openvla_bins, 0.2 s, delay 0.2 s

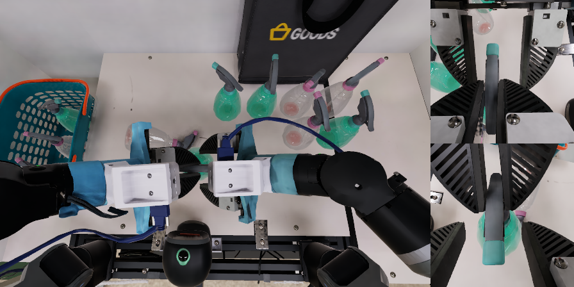R -17 51 395, -73 6 68, -3 -100 5, 59. L -44 47 359, 69 -1 72, 5 100 -3, 12. Camera 583, -1 -28 -96

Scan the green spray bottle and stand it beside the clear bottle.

125 128 129 128 128 128 161 128 128 128 128 128 128 0
